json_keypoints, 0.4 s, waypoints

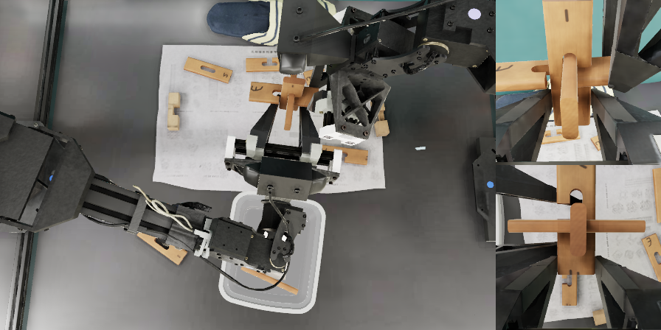R 79 -56 246, 5 41 -91, 100 -10 1, 27. L 73 -25 214, 99 -11 -3, -11 -99 -1, 27. Camera -141 14 790, 22 3 -98, 3 -100 -2
{"right": {"points": [72.9, -105.0, 355.6, 55.2, -53.9, 245.9, 102.1, -58.5, 246.4]}, "left": {"points": [-46.1, -11.7, 218.1, 70.6, -48.1, 213.8, 75.7, -1.4, 214.2]}}

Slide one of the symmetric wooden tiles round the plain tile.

{"right": {"points": [72.6, -104.4, 355.8, 67.5, -55.0, 246.1, 87.5, -56.7, 246.3]}, "left": {"points": [-39.2, -15.4, 216.7, 79.4, -35.6, 213.6, 81.1, -15.7, 213.7]}}
